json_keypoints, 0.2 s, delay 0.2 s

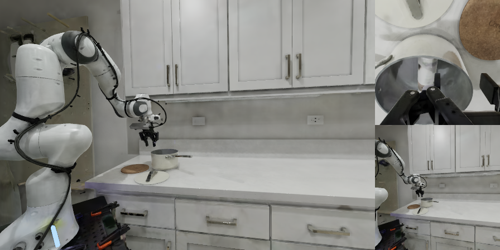R 493 280 171, 19 14 -97, -51 86 2, 52. Camera 58 -678 342, 62 78 -4, 78 -62 -2
{"arm": {"points": [470.3, 263.9, 287.3, 511.8, 249.3, 170.0, 474.7, 311.5, 171.5]}}

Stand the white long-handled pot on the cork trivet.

{"arm": {"points": [493.7, 320.5, 286.3, 540.2, 300.1, 171.7, 510.9, 366.4, 171.0]}}
